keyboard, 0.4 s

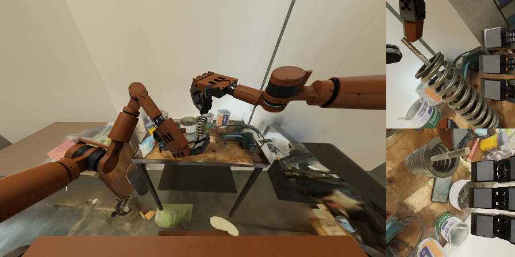R 47 248 505, 2 100 -1, -17 0 -99, 41, tips -133 -54 130, -140 -100 130, -117 -128 128, -95 -153 115. L -20 352 448, 46 0 89, 89 0 -46, 60, tips -135 57 130, -153 124 129, -129 152 128, -102 175 117. Base. Head 0 36. Camera 547, 0 59 81, 100 0 0

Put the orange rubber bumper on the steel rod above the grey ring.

R> d3 r33 s4 q1 x1 L> x1 B 0 0 0.1
